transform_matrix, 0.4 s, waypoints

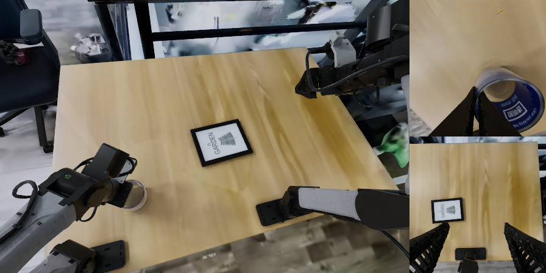R 268 -359 303, 47 -1 -89, -4 -100 -1, 94. L 171 203 50, 21 -6 -98, -52 -85 -5, 7. Camera 5 57 678, 41 -21 -89, -24 -96 12
right matrix: 0.884 -0.036 0.465 0.268 -0.035 -0.999 -0.011 -0.359 0.465 -0.007 -0.885 0.303; gripper: 0.094
left matrix: 0.831 -0.517 0.205 0.171 -0.516 -0.854 -0.063 0.203 0.208 -0.053 -0.977 0.050; gripper: 0.007

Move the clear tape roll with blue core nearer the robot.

right matrix: 0.884 -0.036 0.465 0.268 -0.035 -0.999 -0.011 -0.359 0.466 -0.007 -0.885 0.303
left matrix: 0.822 -0.523 0.226 0.174 -0.521 -0.850 -0.074 0.203 0.231 -0.057 -0.971 0.034; gripper: 0.000
